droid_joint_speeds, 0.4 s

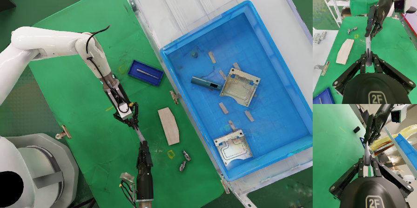R joints 52 -50 -16 32 -56 -89 -86, 402 -105 118, 35 90 -25, 57 0 82, 20. L joints -86 53 62 -65 66 68 -13, 400 -14 120, 3 -78 -62, -100 -7 4, 16. Camera 500 -25 1256, 3 5 -100, 91 -41 0

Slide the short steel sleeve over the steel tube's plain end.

[0.00, 0.00, 0.00, 0.00, 0.00, 0.00, 0.00, 1.00, 0.03, 0.00, -0.01, 0.02, -0.02, -0.01, 0.06, 1.00]
